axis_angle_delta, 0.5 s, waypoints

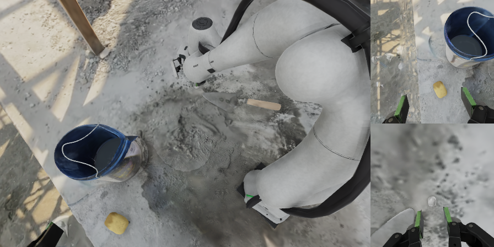R 544 -398 65, 0 -1 -100, 93 -38 1, 39. L 350 307 403, 49 1 -87, 2 -100 0, 88. Camera 199 3 876, 25 -24 -94, -69 -73 0

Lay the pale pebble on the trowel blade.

right position: -0.1 -0.3 -3.6; rotation: 0.05 0.10 -0.99 2.7
